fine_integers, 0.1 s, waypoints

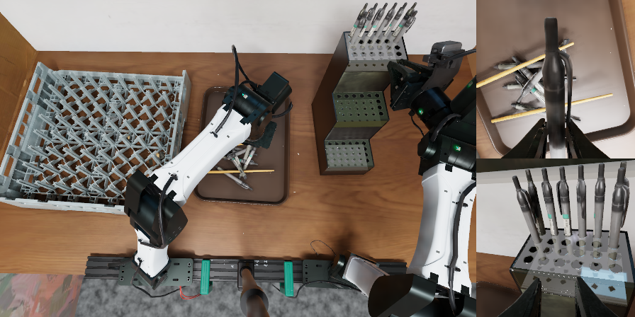R 416 -302 387, 93 30 -23, 27 -95 -14, 21. L 339 -8 194, 22 -4 -98, -34 -94 -3, 13. Camera 24 19 906, 34 1 -94, 2 -100 -1
41644,-30174,38731,-22541,-1906,-17529,2134,33874,-808,19438,30725,-5390,3458,1272

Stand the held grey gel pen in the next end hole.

39399,-25808,36171,-21828,-811,-15509,2626,32959,-2010,25549,27986,-9280,4030,0
